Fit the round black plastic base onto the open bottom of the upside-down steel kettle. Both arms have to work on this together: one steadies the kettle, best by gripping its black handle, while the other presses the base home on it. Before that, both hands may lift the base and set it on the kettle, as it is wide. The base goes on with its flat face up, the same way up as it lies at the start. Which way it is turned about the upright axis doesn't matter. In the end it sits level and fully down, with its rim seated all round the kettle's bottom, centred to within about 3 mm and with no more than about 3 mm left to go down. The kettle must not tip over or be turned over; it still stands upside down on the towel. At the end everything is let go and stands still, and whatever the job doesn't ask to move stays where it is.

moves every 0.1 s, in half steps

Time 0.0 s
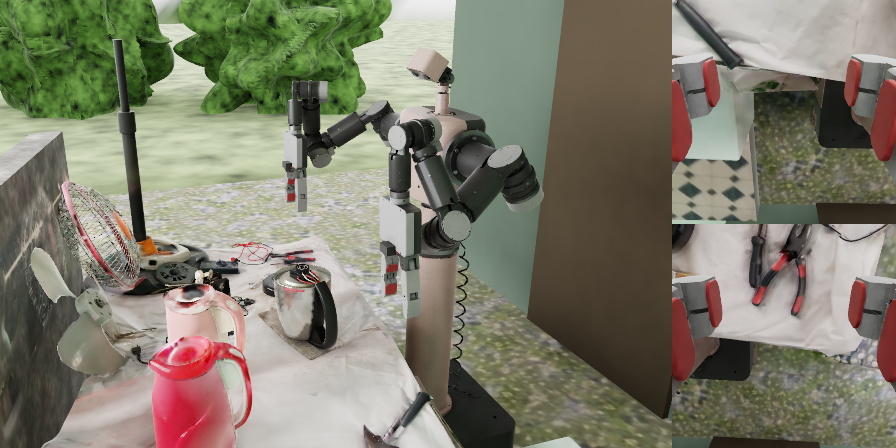C520 R465676796498600497466502594105e481624826 L538675597504600500469502595105e564621585

R499502498e501502502
R494504489496500501500e501502504
R490512478494500502500e503508508
R486520469492500503500e504510511
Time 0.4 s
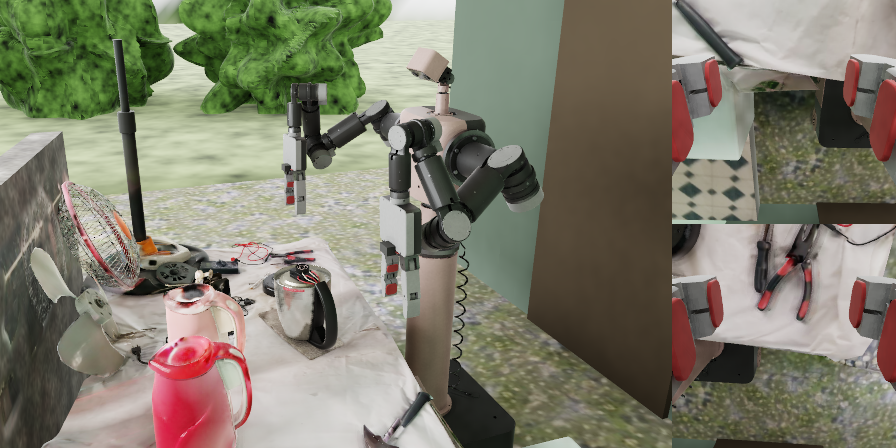C520 R463679793498600495467504594106e481625827 L538675597504600500469502595105e564621585

R481526465491500503500e506514517
R474532458489502506500e508518521
R468536454488500509500e510520522
R461540452489498510500e511522524
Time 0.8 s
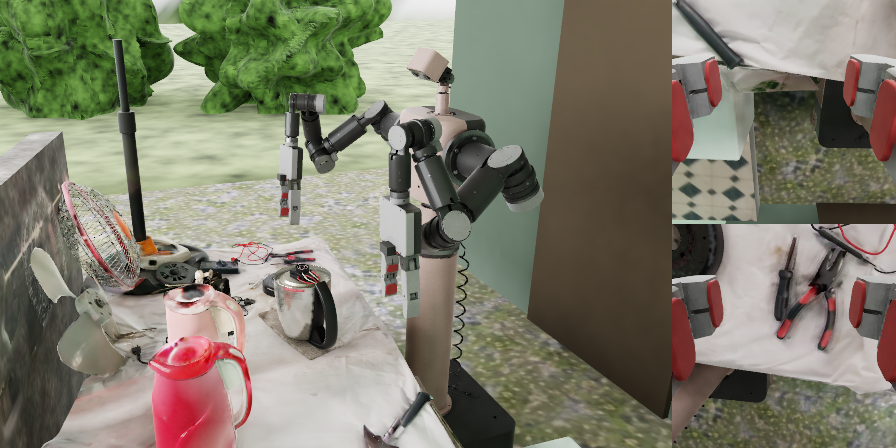C520 R457687783493599486467511594106e483630831 L538675597504600500469502595105e564621585

R454544451490496512500e512522526
R450546450488494515500e515524529
R446546452487492517500e518524532
R446544452489488521500e520524531
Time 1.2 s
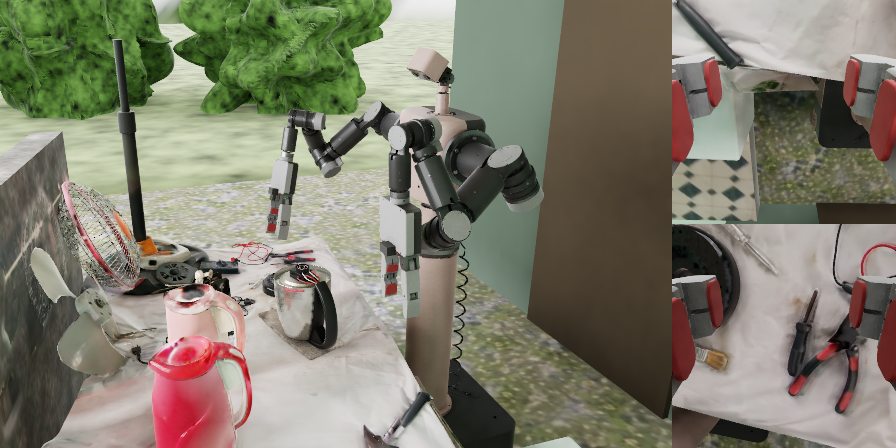C520 R446697771482595476461516591106e487635837 L538675597504600500469502595105e564621585

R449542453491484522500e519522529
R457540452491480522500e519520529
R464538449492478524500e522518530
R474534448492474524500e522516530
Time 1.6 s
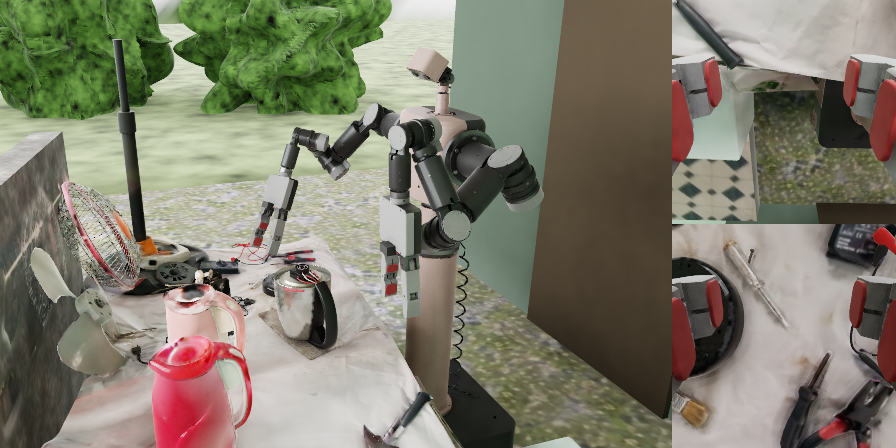C520 R436706760470589465444513582106e492640844 L538675597504600500469502595105e564621585

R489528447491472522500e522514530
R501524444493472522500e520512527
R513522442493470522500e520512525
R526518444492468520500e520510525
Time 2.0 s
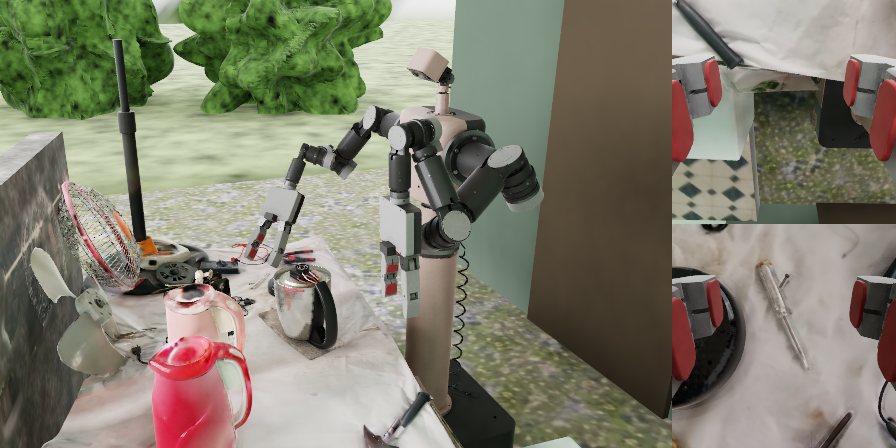C520 R437712747465581452426507567106e496643849 L538675597504600500469502595105e564621585

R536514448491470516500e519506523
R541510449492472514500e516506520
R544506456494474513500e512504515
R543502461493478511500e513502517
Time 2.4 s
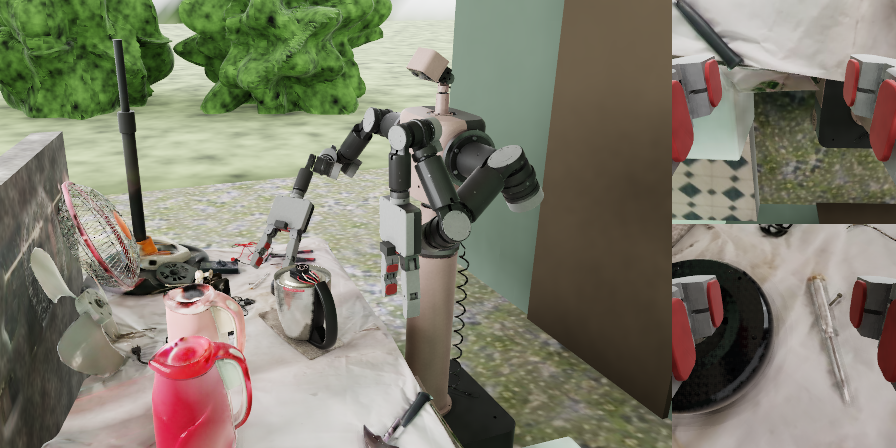C520 R446714736468574441413502550106e500645853 L538675597504600500469502595105e564621585

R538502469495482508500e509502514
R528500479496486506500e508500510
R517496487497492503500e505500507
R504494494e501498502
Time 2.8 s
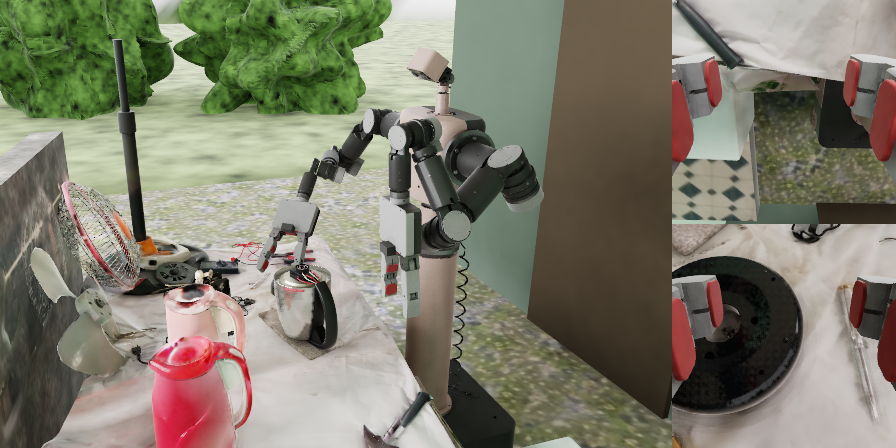C520 R451715733470571437410500543106e502645855 L538675597504600500469502595105e564621585

R499494496
R499494496
R499494498
R499494498
R499494496
R499494496
R499494496
R499494498
R499492498
R499494496
R499494496
R499494496
R499494496
R499494498
R499494498
R497492497
R499494496
R499494496
R499494498
R499494498
R499494496
R499494496
R497494499
R499494498
R499492496
R506498493498500501468
R511500490498500501468
R513502489
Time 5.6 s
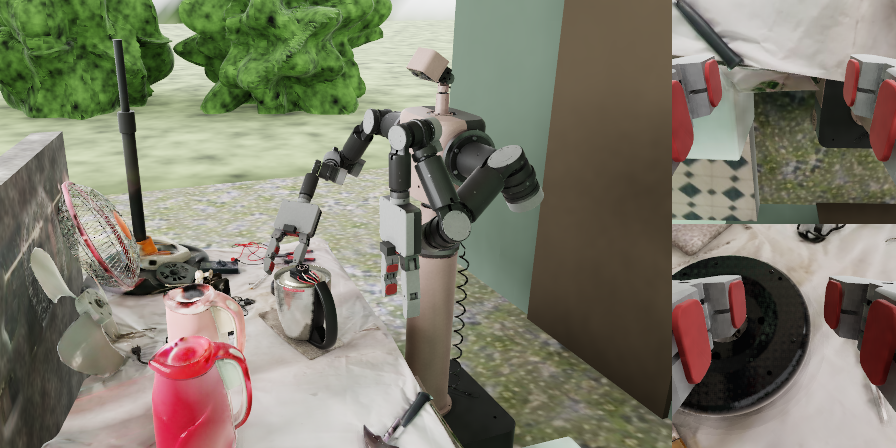C520 R453716732470571436409500542073e503647855 L538675597504600500469502595105e564621585

R510500492
R504502494
R500506496
R499506496
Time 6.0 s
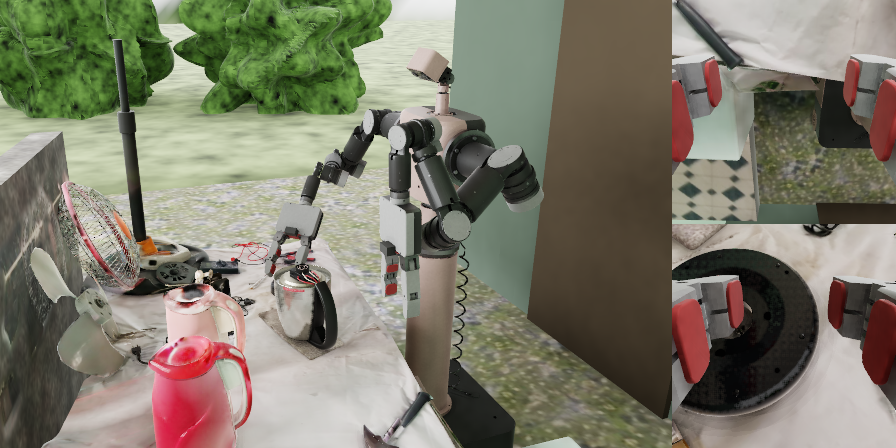C520 R454718731470571436410501543074e504648854 L538675597504600500469502595105e564621585

R499504496
R499504498
R499504498e494494502
R499502496e494492500
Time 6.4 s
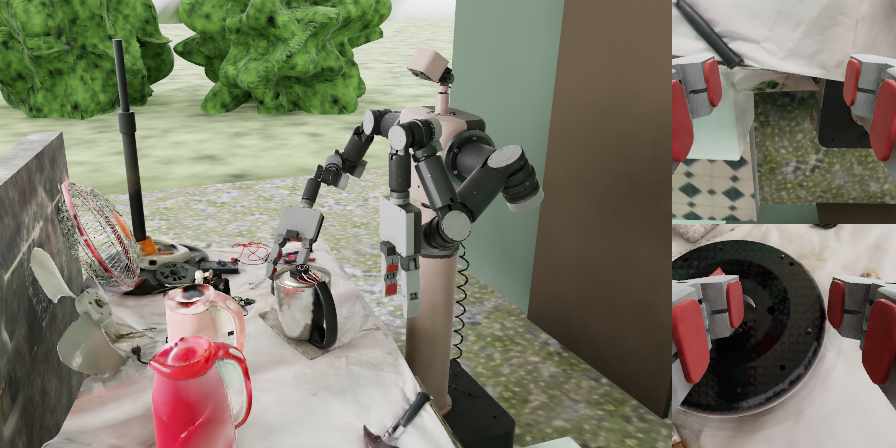C520 R455720731471571436410501543074e504649854 L538675597504600500469502595105e564621585

R499502498
R497500497
R497500497
R499498498
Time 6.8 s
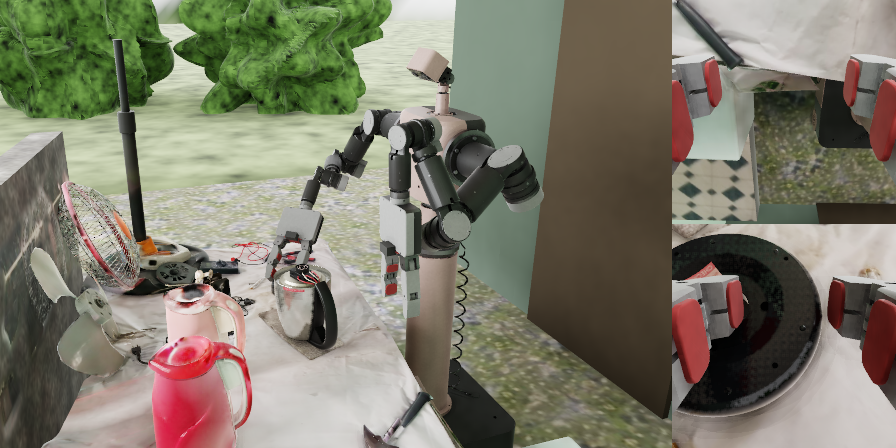C520 R454722731471571436410501543074e504649854 L538675597504600500469502595105e564621585

R499498498
R497500497
R497498497
R499498498
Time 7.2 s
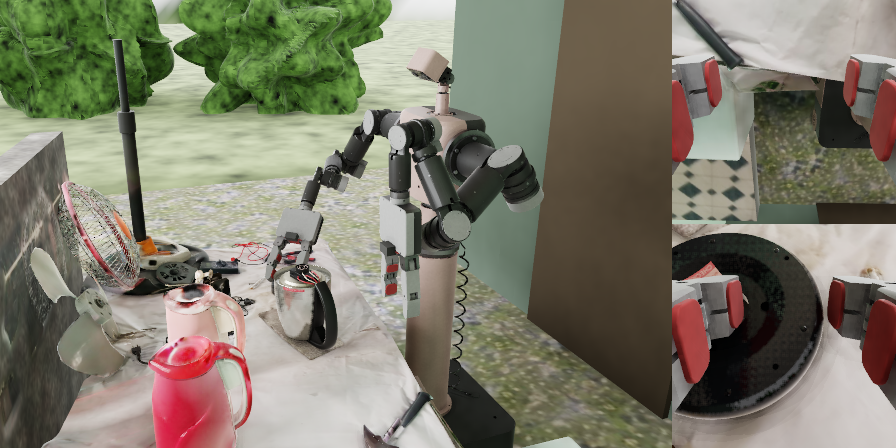C520 R454722731471571436409501542074e504649854 L538675597504600500469502595105e564621585

R499498496
R499500496
hold
R499498498
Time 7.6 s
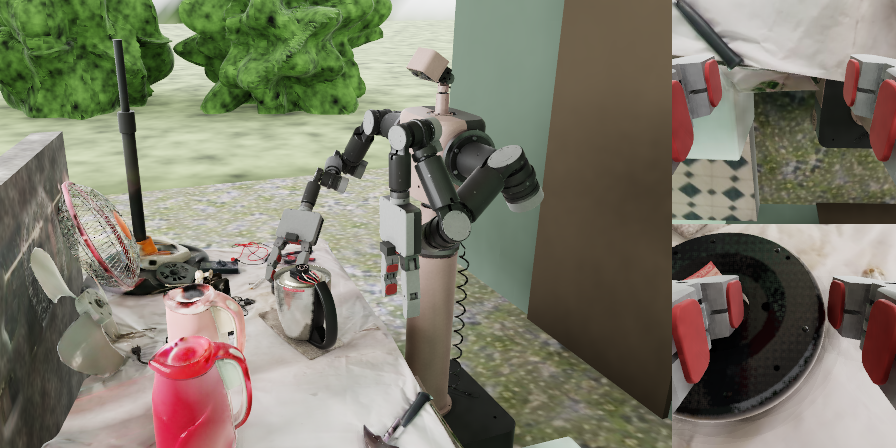C520 R454722730471571436409501542074e505650854 L538675597504600500469502595105e564621585

R497500499
hold
R499496496
R499496498
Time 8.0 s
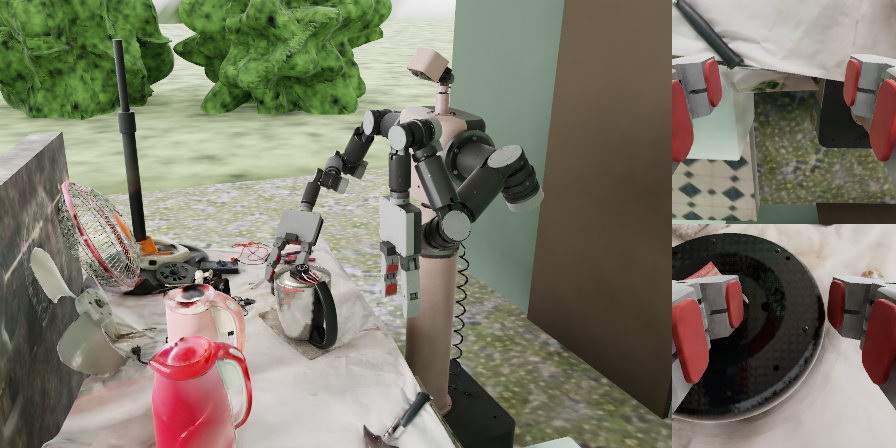C520 R454722730470570435410501543074e505650854 L538675597504600500469502595105e564621585

R499496498
R497496499
R497496499
R499496496
R499496498
R497494499
R497496499
R499496498501498502493
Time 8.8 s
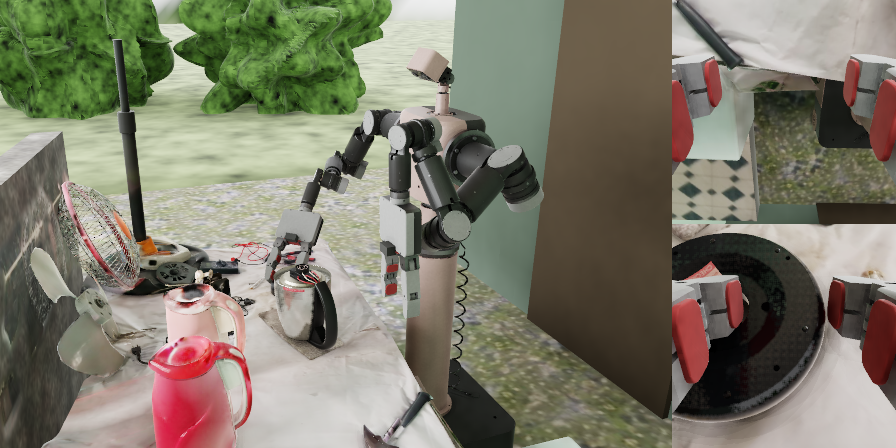C520 R454723730470570435410501543071e505650854 L538675597504600500469502595105e564621585

R499496498501498502493
R497494499501498502487
R497494499500500500487
R497494497501500502487
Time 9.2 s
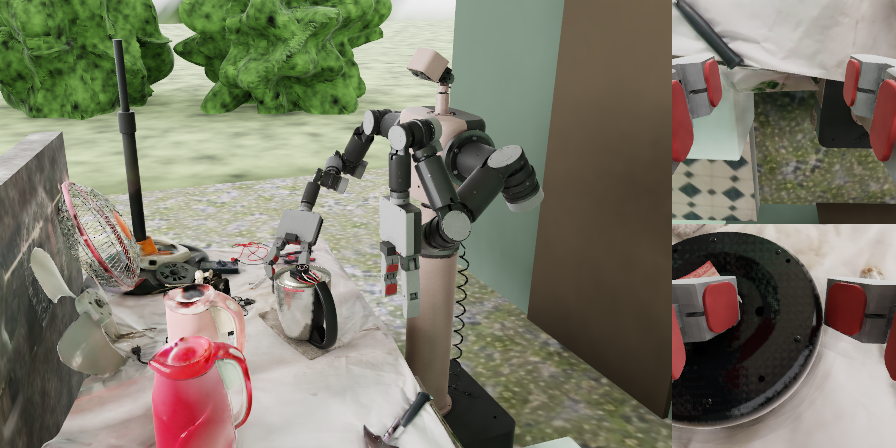C520 R454723731470571436410501543043e505650854 L538675597504600500469502595105e564621585

R499494496499498503487
R499496496498498501487
R497496499501498502487
R499494498501498502493
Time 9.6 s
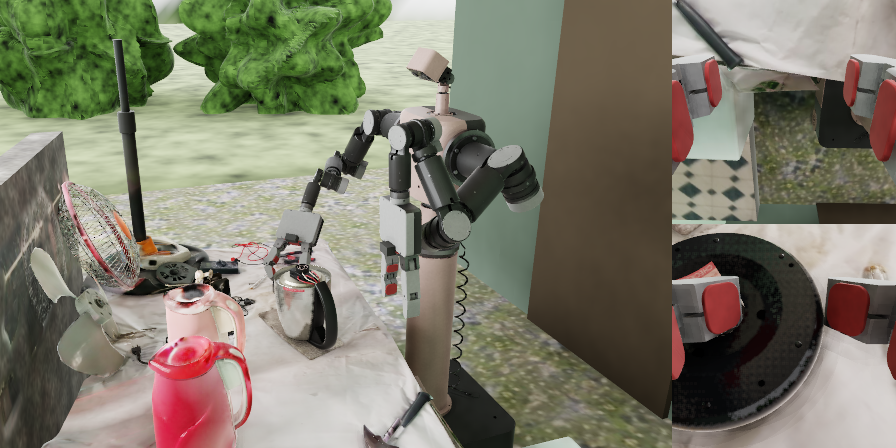C520 R454723730471571436410501543039e505650854 L538675597504600500469502595105e564621585

R499494498501498502493
R497494497499500503493
R499496496
R499496498
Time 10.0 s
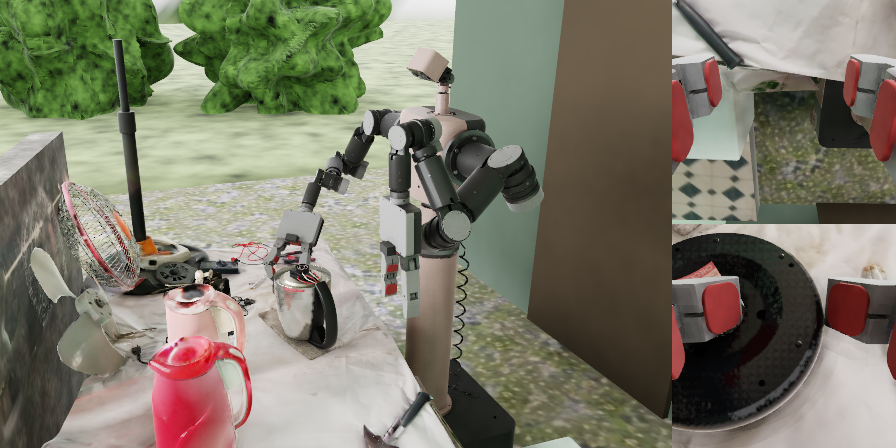C520 R454723731470571436410501543039e506650854 L538675597504600500469502595105e564621585

R499494496
R500500500500500500490
hold
R499494498
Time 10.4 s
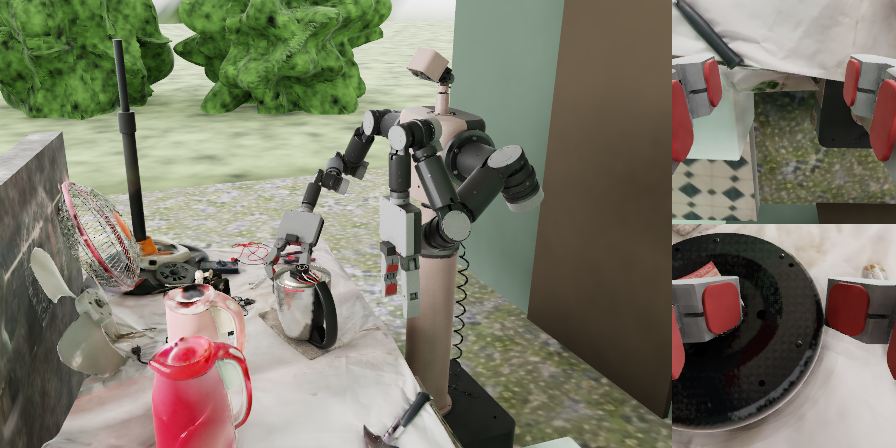C520 R454723731470571436410501544039e506651854 L538675597504600500469502595105e564621585

R499492498
R497492499
R497494499
R499494496
R499494496
R497494497
R497494499
R497494499
R499494496
R499494496
R497490497
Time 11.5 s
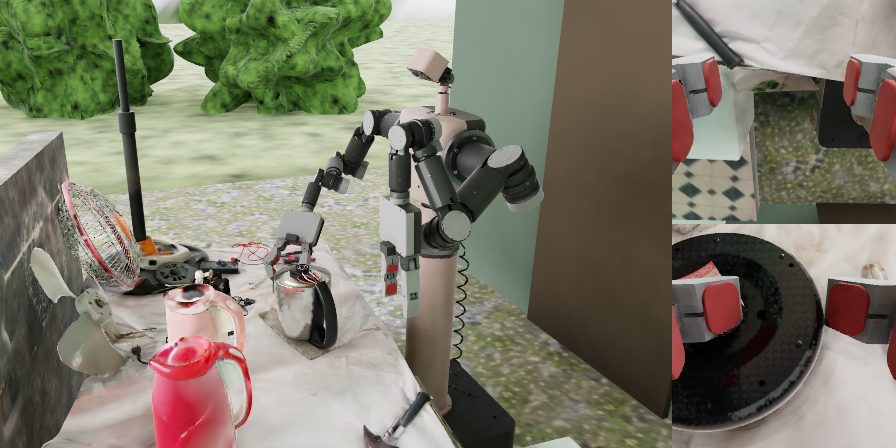C520 R454723731470571436410501544039e506650854 L538675597504600500469502595105e564621585

R497486499
R499480498
R499476496
R499466496
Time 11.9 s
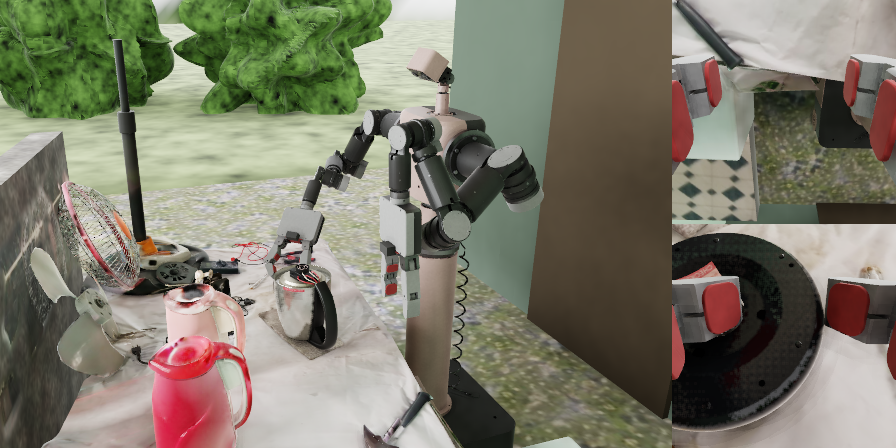C520 R455721731470571437410501543039e504649854 L538675597504600500469502595105e564621585

R499460496
R501444478
R503428463
R504420454
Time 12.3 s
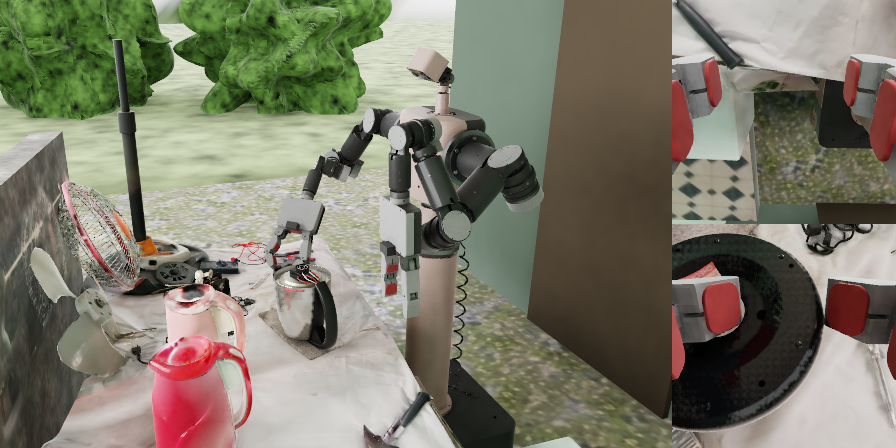C520 R455710727470572437410501544039e499647850 L538675597504600500469502595105e564621585

R504420452499496503490
R504422452499494503490e471498445
R502422452e476502441
R505420449496496501490
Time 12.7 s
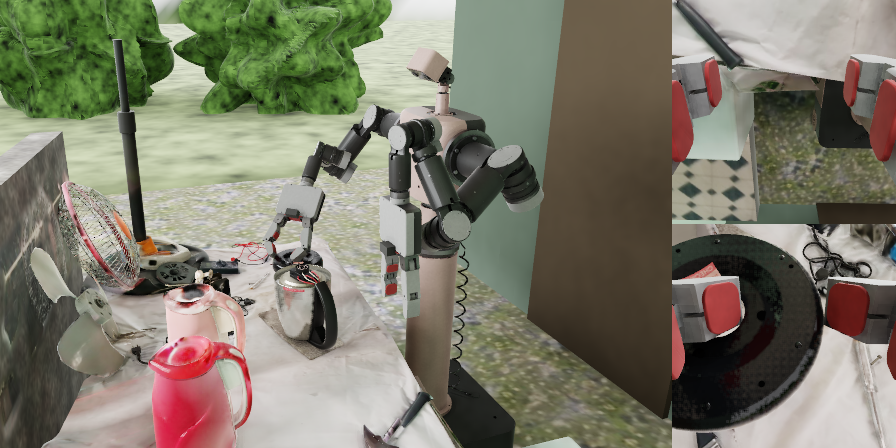C520 R456695718471572437409500542039e493646838 L538675597504600500469502595105e564621585

R505420451496496501490
R504422454498496501490
R502422454e474478431
R502422454499496503490e482482428
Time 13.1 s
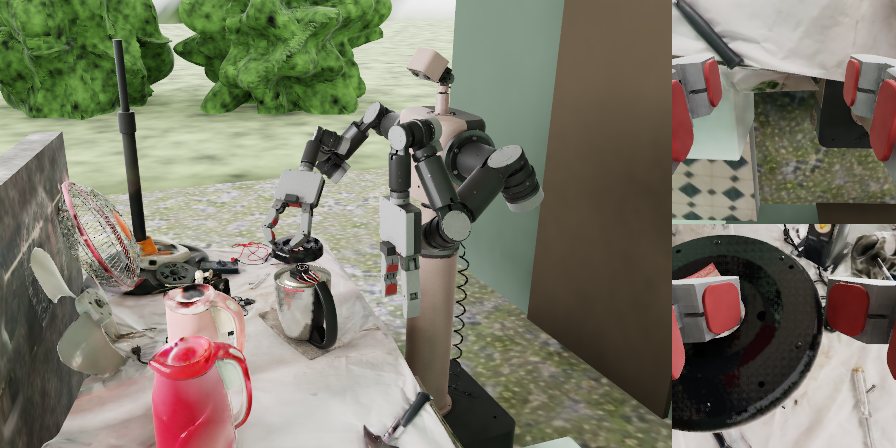C520 R457680709473572436408501540039e486639825 L538675597504600500469502595105e564621585

R507420450497494503490
R504422454499494503490
R503422456
R505422456499496503490e490458438
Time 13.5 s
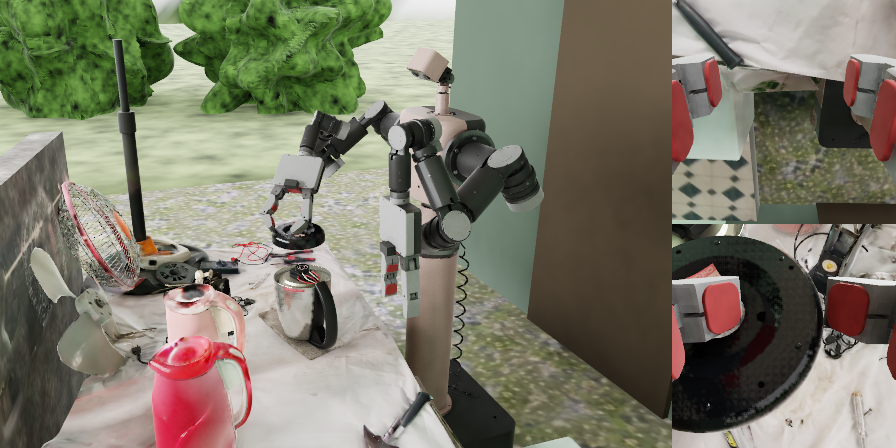C520 R458665700474572435407500537039e482630813 L538675597504600500469502595105e564621585

R506422453e496460437
R506452470
R501482491
R500496500
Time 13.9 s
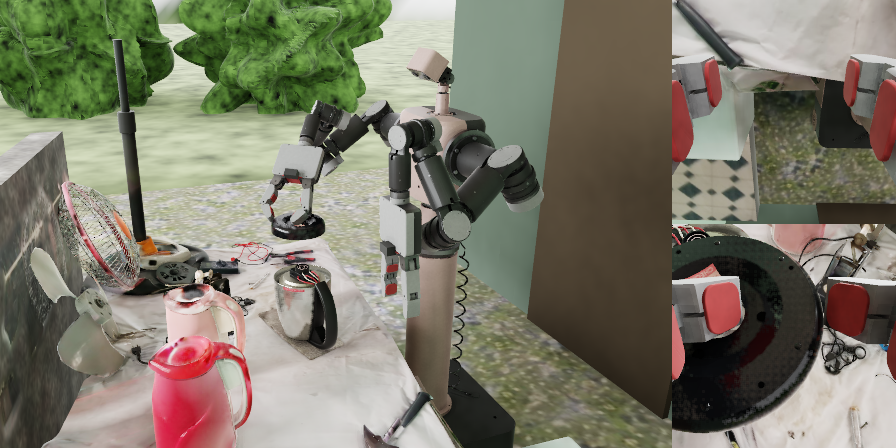C520 R458657695474571434407500536038e481625806 L538675597504600500469502595105e564622585

R500494500
R500494500
R501494497
R501494497
R500494500
R500496500
R502496499
R502494499
R499494498
R499494498
R502496499
R502494499
R500494500
R500494500
R500494500
R501494497
R501496497
R502496499
R500494500
R499494498
R501494497
R502494499
R500494500
R500496500 L486490509503512509500
R502496499 L473478519505524519500
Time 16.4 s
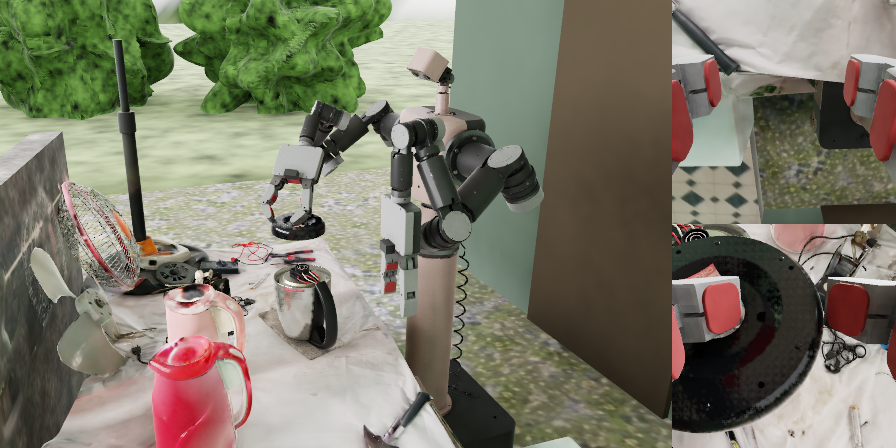C520 R458657695474571434407500536038e481625806 L536674599499600501476499597105e565621584

R501494497 L470474522506524521500e526482471
R499494498 L468474523508526521500e533478462
R500494500 L472476517506526521500
R502494499 L471476519506524521500
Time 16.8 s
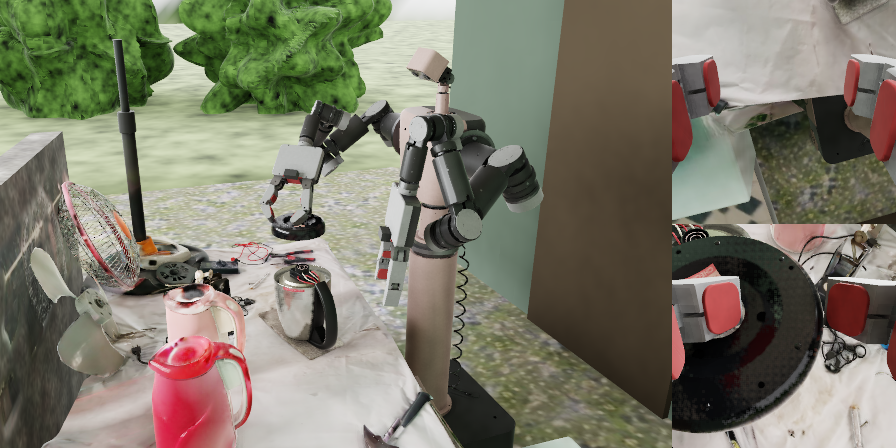C520 R458657695474571435407500536038e481625806 L529668604483598508497491600106e570619580

R501494497 L469474520506524521500
R499496498 L469474520508524521500e527500481
R500496500 L468476523508526521500e527502481
R502494499 L470476517506524521500
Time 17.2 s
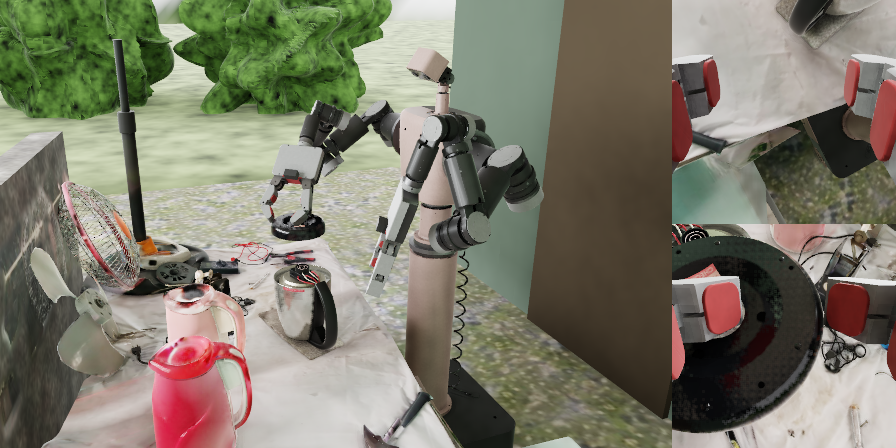C520 R458657695474571435407500537038e481625806 L522663608470594518518487598106e574620577

R502494499 L471476519506524521500
R500494500 L470476522508526521500
R501494497 L470476522508526521500
R501494497 L470476522508524521500
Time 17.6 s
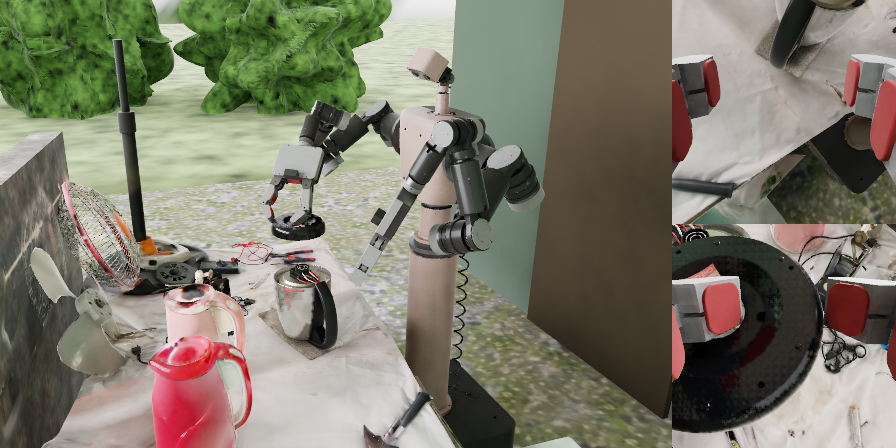C520 R458657695474571435407500536038e481625806 L515657613460587529540488591106e575623577

R502494499 L470476522508524521500
R500496500 L470476522508524521500
R500496500 L470474522508524521500
R502494499 L470474522508526521500
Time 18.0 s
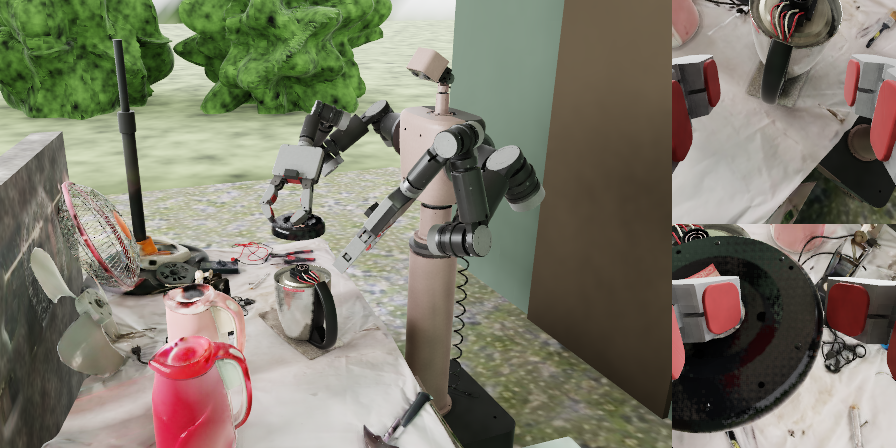C520 R458657695474571435407500536038e481625806 L508652618453578542559492580106e576627579

R501494497 L470476522508526523500
R499494498 L470476522508524521500
R500494500 L470476522508524521500
R502494499 L470476522508526521500
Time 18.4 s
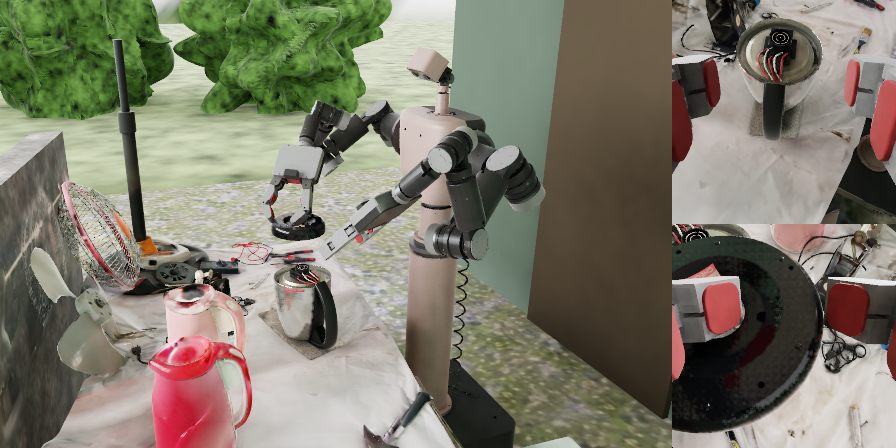C520 R458657695474571435407500536038e481625806 L502646623452567556575499566106e575629581

R501496497 L483486513504514511500
R501494497 L496498501
R500494500
R500494500
R502496499
R501494497
R499494498
R500494500
R502496499
R501496497
R500494500
R500494500
R501494497
R502494499
R500494500
R499496498
R502496499
R502494499
R499494498
R499494498
R502494499
R502494499
R500496500
R500496500
R501494497
R499494492e501500497
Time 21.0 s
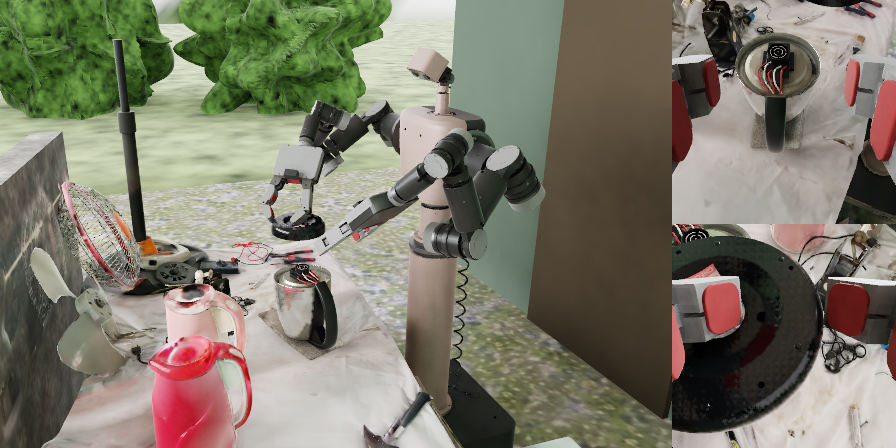C520 R458657695474571435407500536038e481625805 L500645624451564559577500563106e574629581

R495496474497500499490e505502483
R493500452495502498490e511506466
R494504432495502498490e517506447
R496508419497502499490e523502434
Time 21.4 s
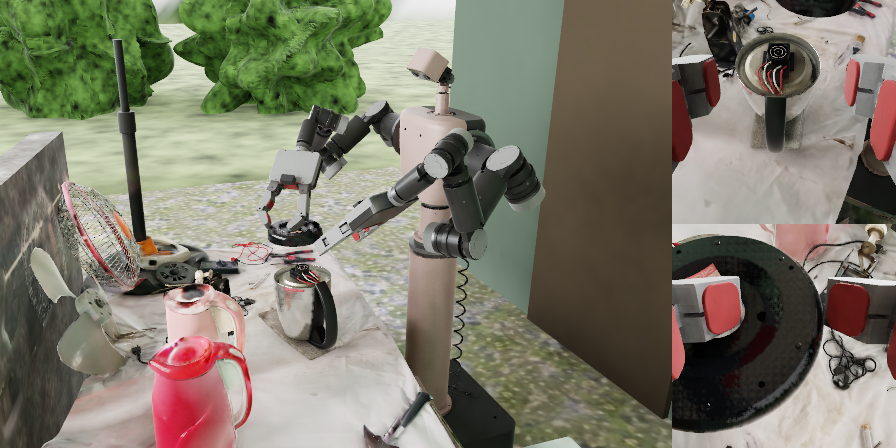C520 R456659684474570434408503539038e484627797 L500645624451564559577500563106e574629581

R499510411497504499490e530498425
R508514407e536496423
R514516412500500500490e540492423
R520514420503500501490e542488429
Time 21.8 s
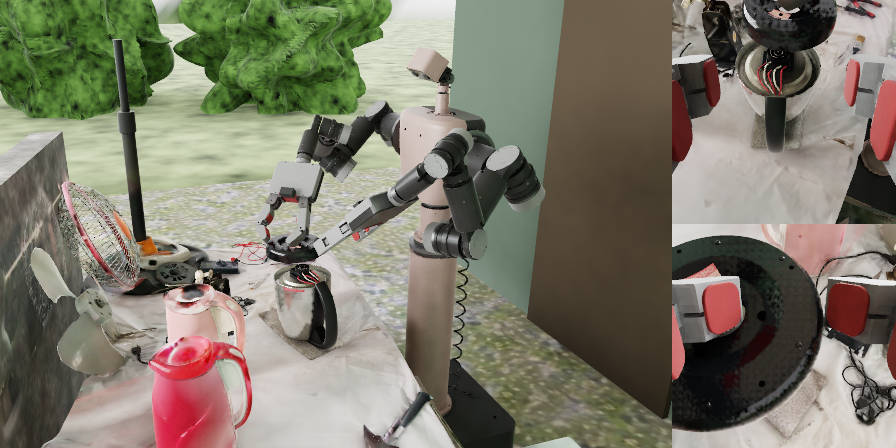C520 R457664665473571434409503541038e492627781 L500645624451564559577500563106e574629581

R525512429503500503490e540484436
R525508442e535486451
R522506456501498504490e527488464
R514500474e517490477
